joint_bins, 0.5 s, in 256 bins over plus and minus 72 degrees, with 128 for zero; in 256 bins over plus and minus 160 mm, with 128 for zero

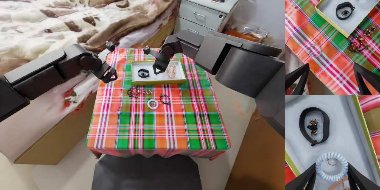R joints -63 5 78 -25 -48 44 48, 689 -59 42, 8 21 -97, 94 -35 0, 54. L joints 44 -41 -60 90 56 -4 -58, 594 175 123, 34 -32 -88, -70 -71 -1, 82. Torso joints 159. Base. Camera 217 25 569, 50 0 -86, 0 -100 0

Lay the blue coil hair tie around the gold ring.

128 127 129 131 130 129 125 125 128 128 128 128 128 128 128 208 128 128 128 128
